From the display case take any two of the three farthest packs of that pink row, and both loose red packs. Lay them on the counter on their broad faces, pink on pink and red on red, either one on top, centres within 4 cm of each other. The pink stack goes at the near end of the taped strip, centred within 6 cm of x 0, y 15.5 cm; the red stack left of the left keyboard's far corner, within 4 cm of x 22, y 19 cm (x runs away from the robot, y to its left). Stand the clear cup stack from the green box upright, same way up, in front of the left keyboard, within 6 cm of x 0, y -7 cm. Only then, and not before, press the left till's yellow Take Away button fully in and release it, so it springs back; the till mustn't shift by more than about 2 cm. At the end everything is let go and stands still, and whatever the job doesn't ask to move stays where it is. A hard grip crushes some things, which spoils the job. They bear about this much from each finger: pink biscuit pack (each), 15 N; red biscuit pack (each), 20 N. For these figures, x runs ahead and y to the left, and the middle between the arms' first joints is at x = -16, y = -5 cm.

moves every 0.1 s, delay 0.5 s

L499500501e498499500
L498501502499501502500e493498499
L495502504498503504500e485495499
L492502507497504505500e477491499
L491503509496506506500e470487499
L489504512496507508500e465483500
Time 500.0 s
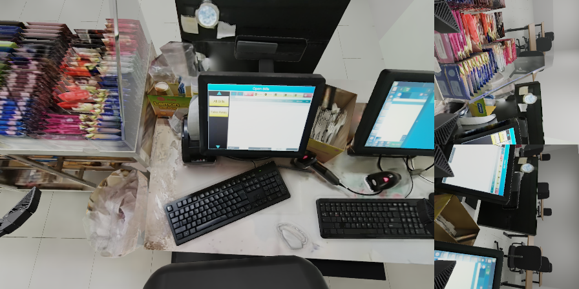C570 R617627275467528590594501534103e583631155 L397628280540529587591501458103e426645174

L488506515494508509500e460479501
L488507517493509511500e456474504
L488508519492511512500e454470508
L488511521491511512500e453466512
L490512523490512513500e453461516
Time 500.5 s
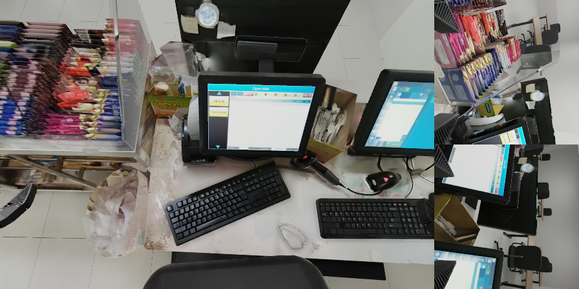C570 R617627275467528590594501534103e583631155 L393629283543535583587506452103e417641174

L490514524490513514500e455457521
L491516525489513515500e458455527
L492518526488513515500e462453533
L495519527488514516500e466451538
L495520526488514516500e472451543
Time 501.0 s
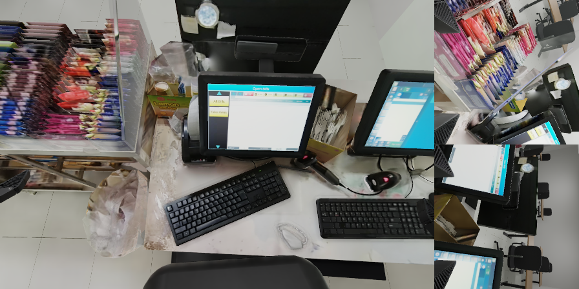C570 R617627275467528590594501534103e583631155 L388632292548551571577514438103e397629178

L497522525488515516500e479453547
L498522525488515517500e485456551
L499522525488514517500e492459553
L500521524489514516500e498462553
L501520522490514515500e503467552
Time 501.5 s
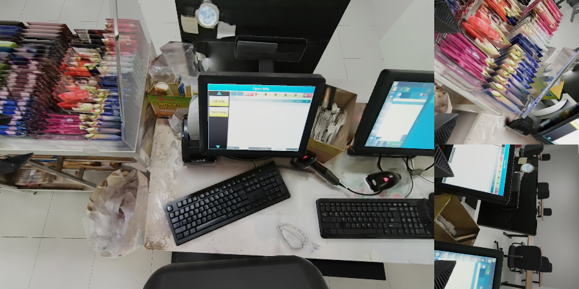C570 R617627275467528590594501534103e583631155 L384640306545576547554519418103e377605194

L503521520490513515500e508472551
L504519520491513514500e512475549
L503512521493512513500e515478545
L505511520494511512500e516484540
L505513515494510511500e516488535
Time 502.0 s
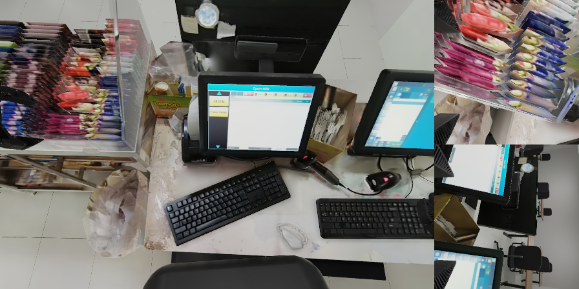C570 R617627275467528590594501534103e583631155 L383649319529593521526514405103e372584219

L506511513496509509500e515491529
L505508511497507507500e513493522
L503505508497505505500e510496517
L502504505498503503500e506498510
L501502501e502499504
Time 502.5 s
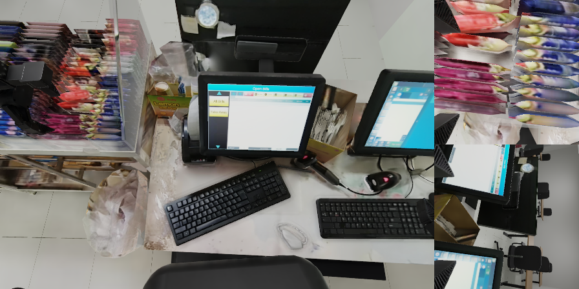C570 R617627275467528590594501534103e583631155 L385657328510599505504504400103e378574240

hold
hold
hold
hold
L498501499500501500460
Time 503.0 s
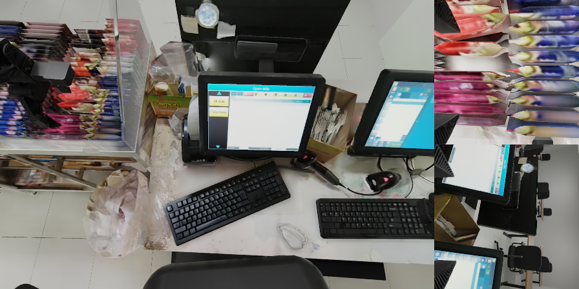C570 R617627275467528590594501534103e583631155 L387660333501600500495500400103e383571250

L497502500500501500460
L496503500500500500460
L497503499500500500460
L498503500500500500474
L499503500501500500484
L499504500501500500494
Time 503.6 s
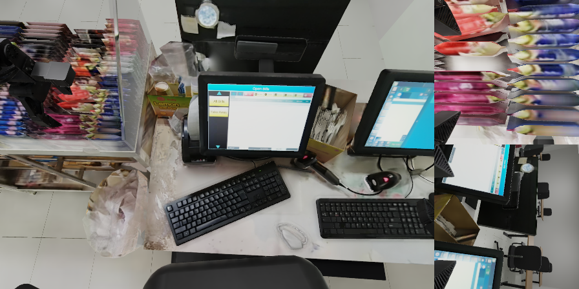C570 R617627275467528590594501534103e583631155 L387660333501600500493500400090e383571250

L500504500
L499504500
L499505500
L500505500
L500505500
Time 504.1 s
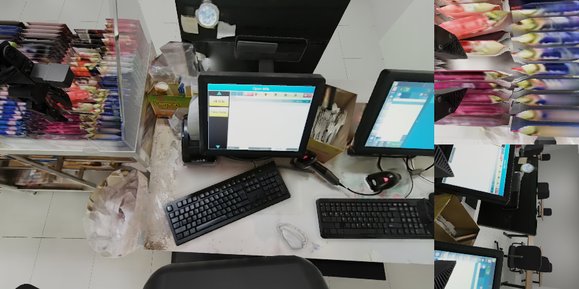C570 R617627275467528590594501534103e583631155 L386661332500600500493500400041e383572250

L500505500
L500504500
L500500500
hold
hold
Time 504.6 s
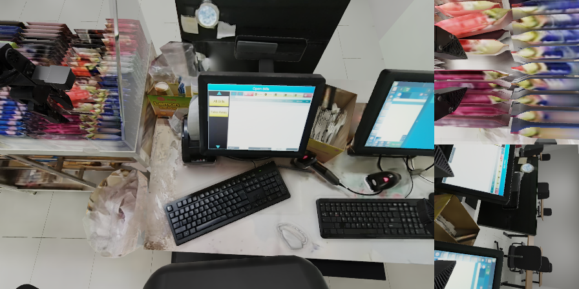C570 R617627275467528590594501534103e583631155 L385663332500600500493500400040e383572250

hold
L500501502
L500501505
L501502507
L501502507
L501501505
L501498502
L501495500
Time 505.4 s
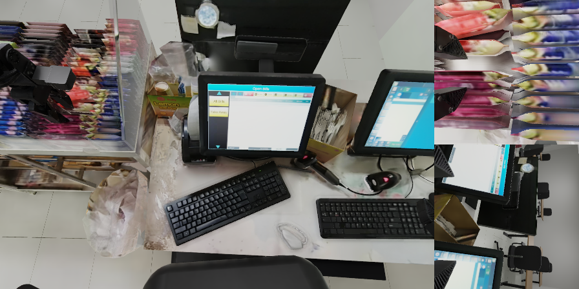C570 R617627275467528590594501534103e583631155 L385663333500600500493500400040e383572251

L501495498
L500497497
L499499497
L499499497
L499499496
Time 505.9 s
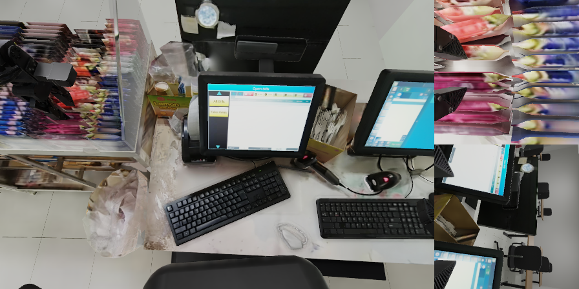C570 R617627275467528590594501534103e583631155 L386663335500600500493500400040e385572253

L499499496
L499499496
L499499497
L499499497
L499499497
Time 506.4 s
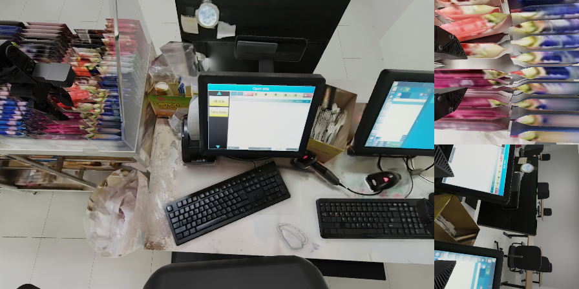C570 R617627275467528590594501534103e583631155 L386662334500600500493500400040e384572251

L499499498
hold
hold
hold
L502500501
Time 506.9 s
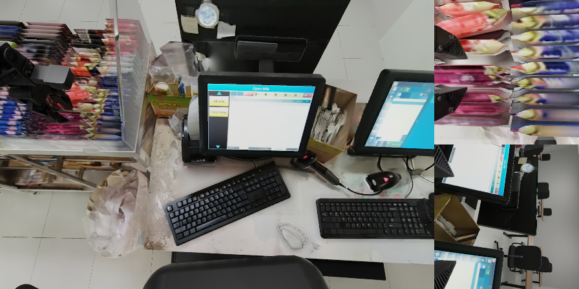C570 R617627275467528590594501534103e583631155 L386662332500600500493500400040e383572250

L505500502499499500500
L505503501
L503506501
L501509502500500500495
L500509504501500500495
L501506503501500500491
L501503501500500500491
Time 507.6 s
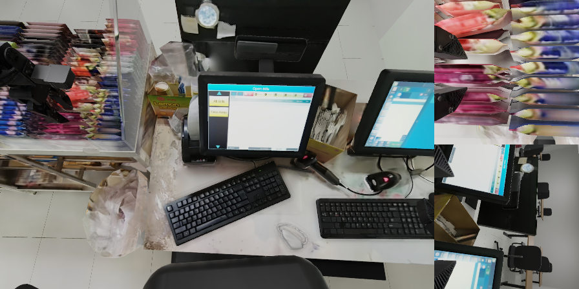C570 R617627275467528590594501534103e583631155 L386662332500600500494500400040e383572250

L502501501500500500491
L501500501500500500491
L501500501500500500492
L501500501500500500494
hold
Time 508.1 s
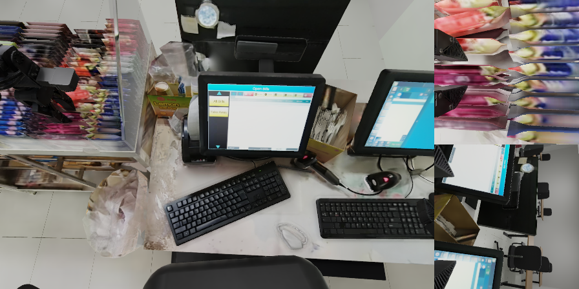C570 R617627275467528590594501534103e583631155 L386665332500600500494500400033e384572251

hold
hold
hold
L500491501
L500482501
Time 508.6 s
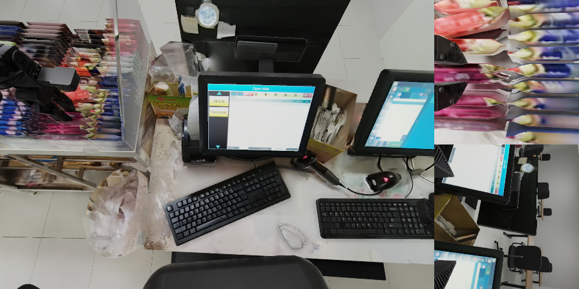C570 R617627275467528590594501534103e583631155 L386665333500600500494500400023e384572251

L501462502
L500447502
L506442497503498496500
L512445490505495493500
L519452480506492489500
L525455474507491486500
L527457471507491484500
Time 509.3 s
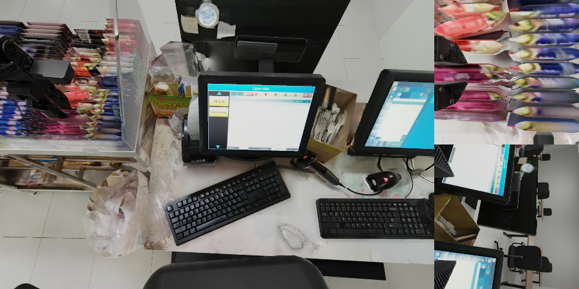C570 R617627275467528590594501534103e583631155 L387655332500600498494498400023e383570249

L527457471508490484500
L526457472508490485500
L527457471508490485500
L527457471507490485500
L527458471507491485500
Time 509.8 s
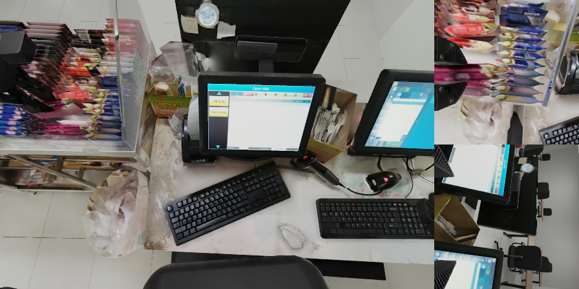C570 R617627275467528590594501534103e583631155 L395632322516599505507504400023e376570234

L516474483506495491500
L505490495503499497500
hold
hold
hold
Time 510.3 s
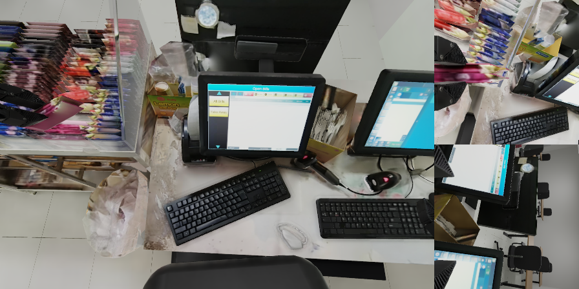C570 R617627275467528590594501534103e583631155 L408612307539590520529508405022e371583218

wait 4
L501504499499500499500e500501500
L504517498496500496500e500504499
L509535497492500491500e501509497
L514552494488499487500e501514495
L519564489485497483500e502517493
L525572483483495479500e503520490
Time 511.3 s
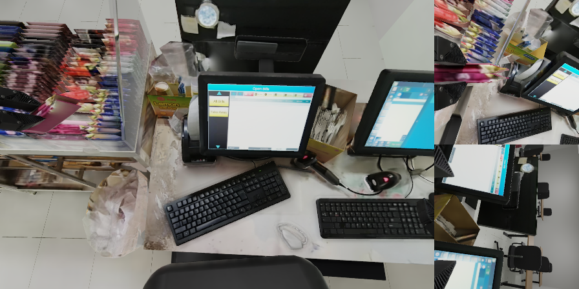C570 R617627275467528590594501534103e583631155 L411608304544587524532510406022e371587214

L528578477480491476500e504523487
L531580471478487475500e505524485
L532580466477483475500e506524482
L531579462475480477500e507523480
L528578459473476479500e508522478
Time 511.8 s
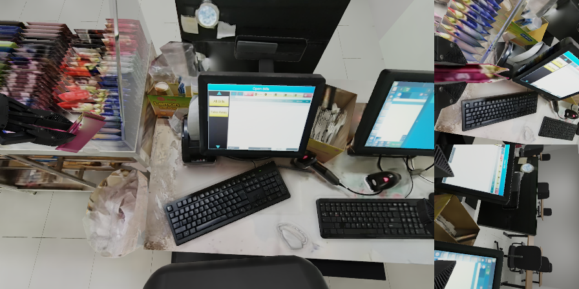C570 R617627275467528590594501534103e583631155 L419629300562578510533485407022e372592212

L525576456472474482500e509520477
L519575452471474486500e510518476
L516571449472475489500e510515476
L513565448473477493500e510512477
L510558447475480496500e509509479
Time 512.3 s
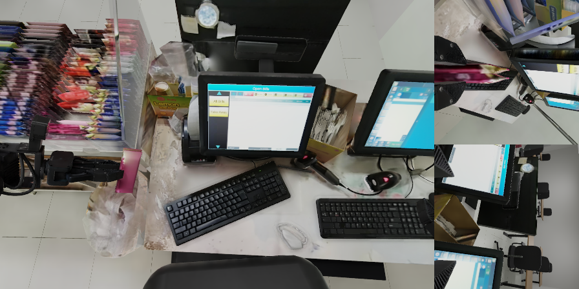C570 R617627275467528590594501534103e583631155 L435667286588547507539437433022e374603205

L507547453479484497500e508507483
L505536461484488498500e506505487
L503521476490493500500e504503492
L501509489496498500500e502501496
L500502497
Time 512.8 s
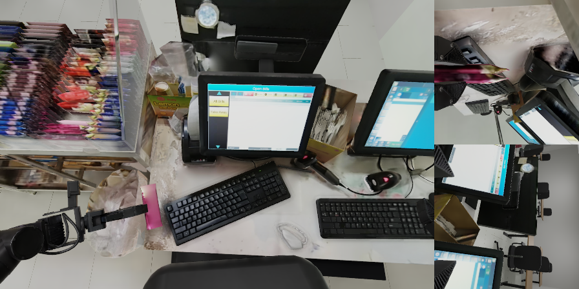C570 R617627275467528590594501534103e583631155 L443699266589537527541410486022e378611194

hold
hold
hold
L502506499
L502511499
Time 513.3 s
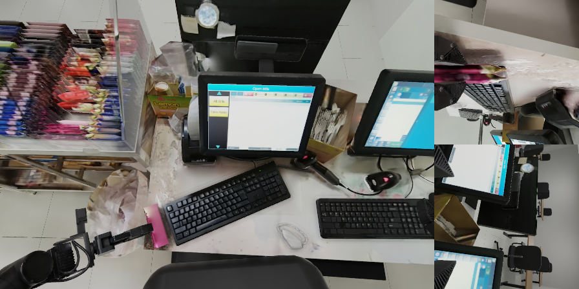C570 R617627275467528590594501534103e583631155 L445714250584542533539409515022e381613189

L500512499498499503500
L497510500497499506500
L495508498496500510507
L493507496495500513507
L490506493495500511500
L490503491497501506500
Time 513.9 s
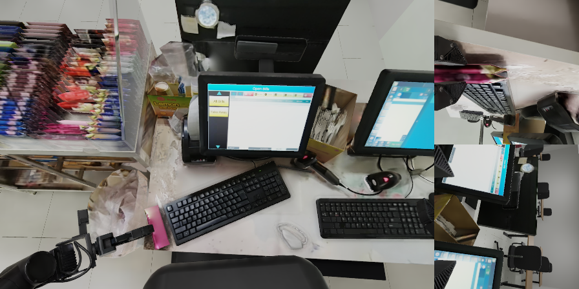C570 R617627275467528590594501534103e583631155 L445717250584543533540410516022e381615189

L490501492498501503506
L490500494499500502506
L489500495
L490500495
L484485495
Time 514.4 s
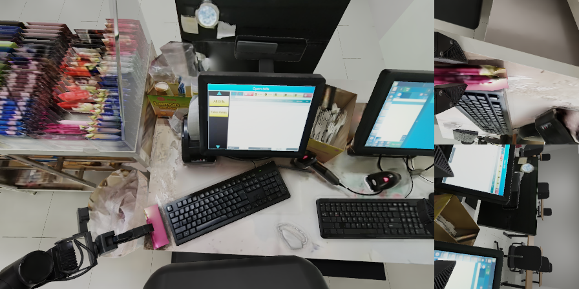C570 R617627275467528590594501534103e583631155 L443719250577556531552417521029e380610189

L479470494501501501500
L480464503504508503500
L483465510505513504500
L485464522507515505508
L485466526509514505508
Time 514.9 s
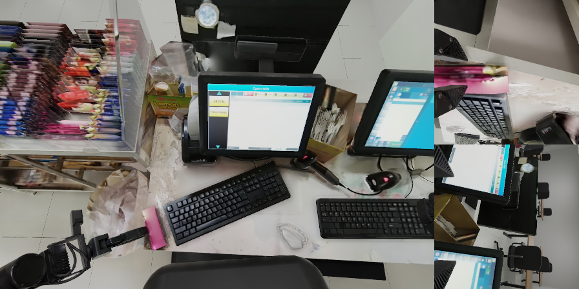C570 R617627275467528590594501534103e583631155 L438718248575558531554419522034e378606189

L486465529510514504510
L486465530509515504506
L486465531509515505507
L486465532510514505500
L487464532510514504507
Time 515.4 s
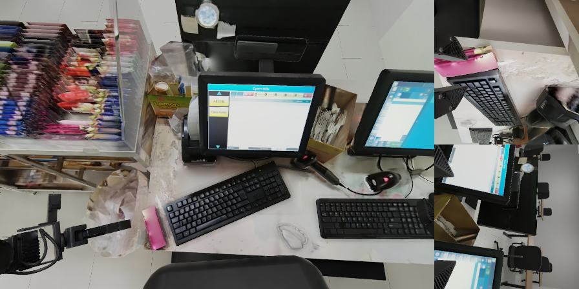C570 R617627275467528590594501534103e583631155 L429700254577559523560420503038e374593192

L487464532510515504505
L485464533510515505507
L486464533510515505505
L486464533511514505507
L486464533510514505505
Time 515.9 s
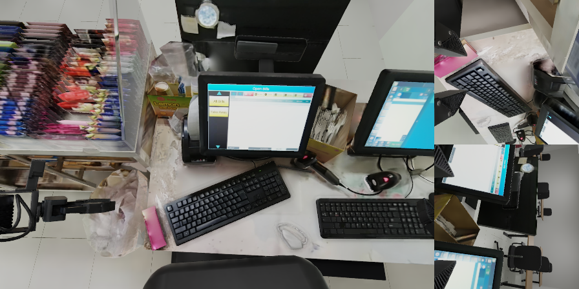C570 R617627275467528590594501534103e583631155 L421682268578562512563426475049e372590198

L487464532510514504508
L487464533510515504506
L486465532510515505506
L487464533510515505500
L494478521507508502500
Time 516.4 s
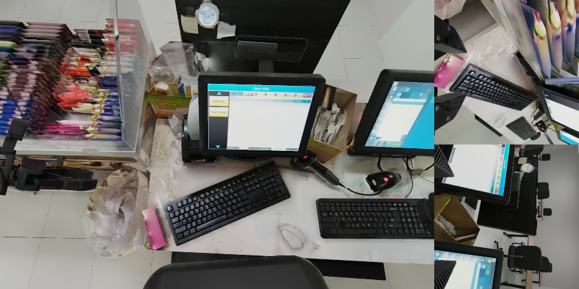C570 R617627275467528590594501534103e583631155 L414664283575567502557438447058e371587208

L499492509503502501500
hold
hold
hold
hold
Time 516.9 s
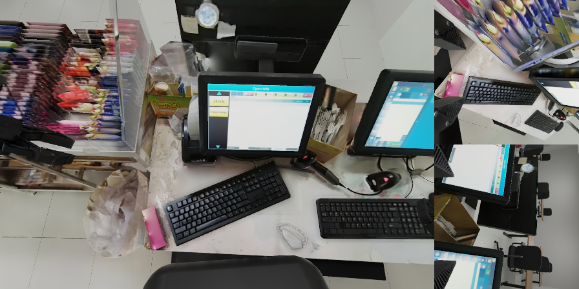C570 R617627275467528590594501534103e583631155 L407647298570572495544452425066e371583220

L497502505501501502500e501499504
L487505518505503507500e502497513
L475507534509507513500e504495525
L468509548511511518500e508495536
L467510557512515522500e513496546
L471514559511518523500e518500550
L477516558509521523500e522504552
L486519554507522522500e527509551
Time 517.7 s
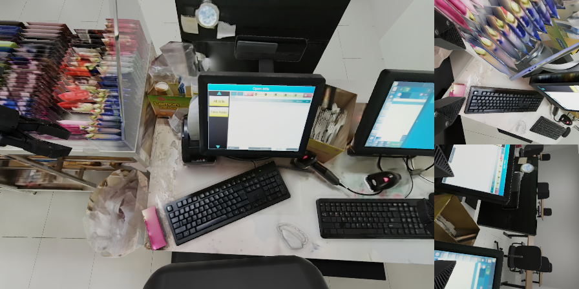C570 R617627275467528590594501534103e583631155 L403648304564577497545460420067e372582225

L495523545504522520500e529512547
L500526535501520517500e530515540
L504526525499517514500e528515533
L507523515498513510500e522513524
L506516508498508505500e514509514
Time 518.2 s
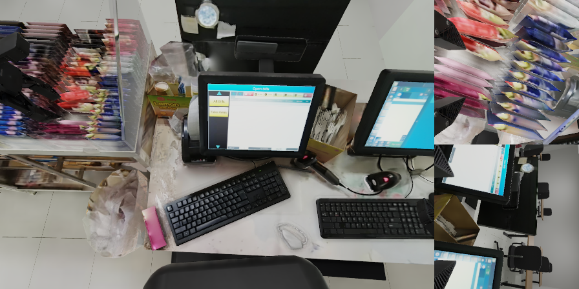C570 R617627275467528590594501534103e583631155 L386653333527596503526495403067e380582246

L504508503499503501500e507505506
L501503500
hold
hold
L501501499
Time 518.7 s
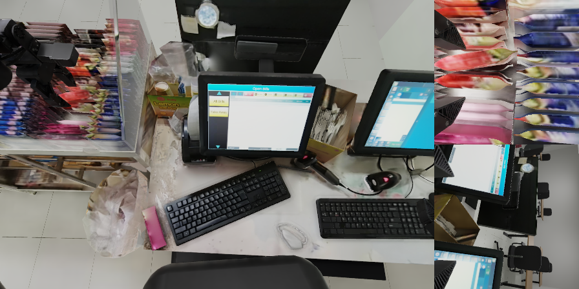C570 R617627275467528590594501534103e583631155 L385663348501600501496501400067e393587262

L501501499
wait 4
L505503499500492500500
L510506498500484500500
L509508499500490500500
L503509500
L500511500
L500512500
L499507500500500500494
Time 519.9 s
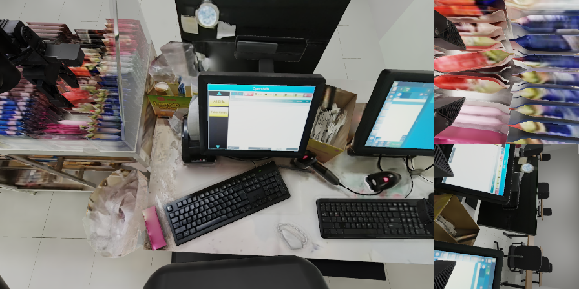C570 R617627275467528590594501534103e583631155 L387665348500600500503500400067e394589263

L499503500500500500494
L498502501500500500489
L498503501500500500490
L498504501500500500489
L498504501500500500489
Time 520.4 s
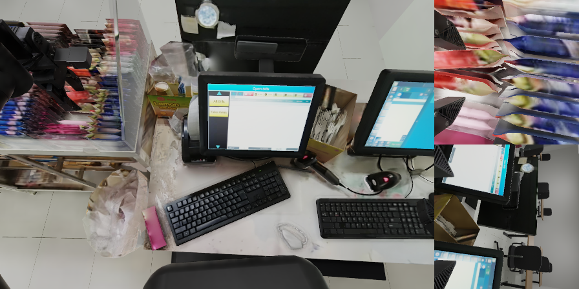C570 R617627275467528590594501534103e583631155 L389669348500600500508500400066e394590263

L498503501501499500489
L499502501501499500489
L499501500500500500491
L499501500500500500494
hold
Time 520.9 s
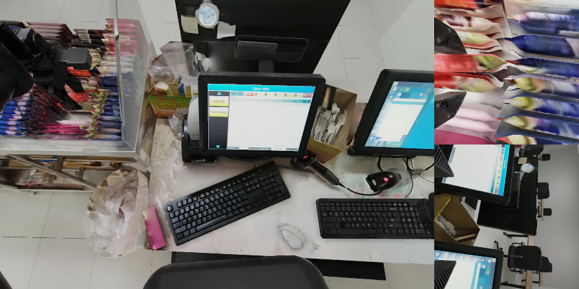C570 R617627275467528590594501534103e583631155 L388670348500600499507499400051e394591264

hold
hold
hold
L498492500
L496484500
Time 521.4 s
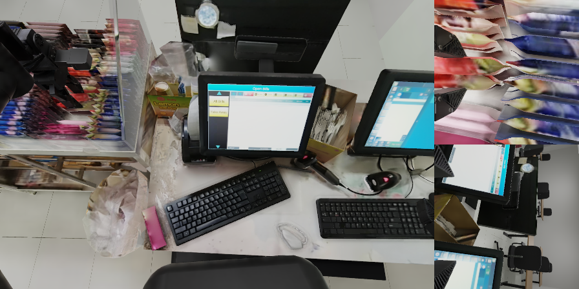C570 R617627275467528590594501534103e583631155 L388671348500600500507500400040e394590264

L495462501
L497445502
L499438505504500499500
L500439504506501499500
L501458500511504498500
L503477498517507496500
L502488492517507496500
L502490490517507496500
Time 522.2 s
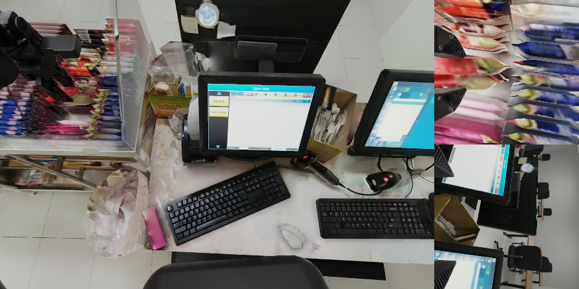C570 R617627275467528590594501534103e583631155 L387656347500600498507498400040e392586261

L504490492517507496500
L502490491517507496500
L503490491517507496500
L502490491516507496500
L503490491516507496500
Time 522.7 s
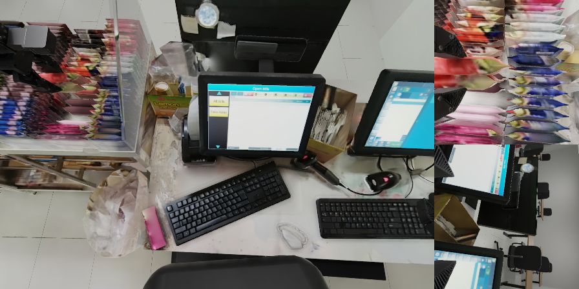C570 R617627275467528590594501534103e583631155 L389642347507597522498522402040e381582247

L503490491517506496500
L502492490517506497500
L502492490516507497500
L503492491516507497500
L502492492516507496500
